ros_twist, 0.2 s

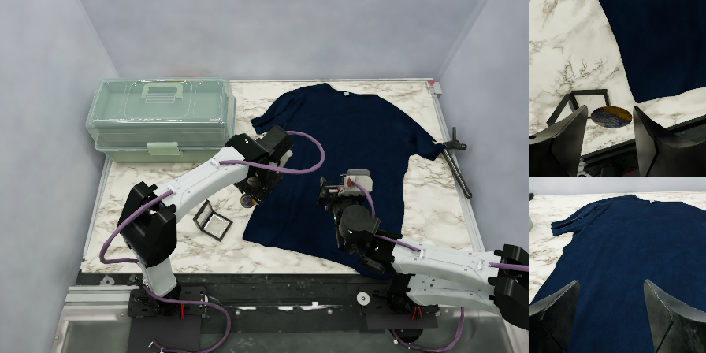R 261 -139 190, 100 2 -5, 2 -100 -4, 64. L 255 78 121, 25 -5 -97, -62 -78 -12, 41. Camera -155 38 961, 49 0 -87, -1 -100 -1

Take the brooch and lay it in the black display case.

right_twist: {linear: {x: -0.001, y: 0.002, z: 0.000}, angular: {x: 0.01, y: 0.02, z: 0.01}}
right_gripper: {position: 0.064}
left_twist: {linear: {x: -0.052, y: 0.059, z: -0.043}, angular: {x: 0.15, y: 0.14, z: -0.65}}
left_gripper: {position: 0.035}
